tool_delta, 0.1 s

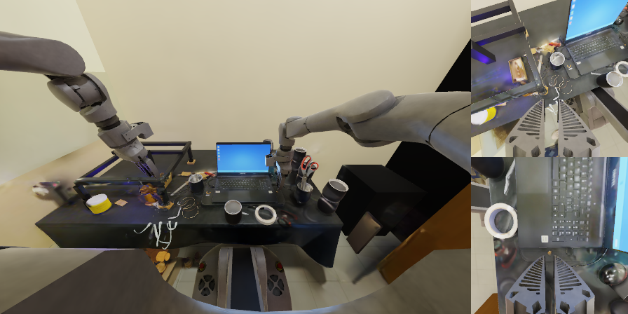R 251 548 594, 2 100 -4, 0 4 100, 21. L -349 352 455, 9 97 24, 93 0 -38, 33. Base. Camera 613, 0 51 86, 100 1 0

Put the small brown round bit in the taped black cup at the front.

R499501502500500500500 L500500500500500500501 B500500500
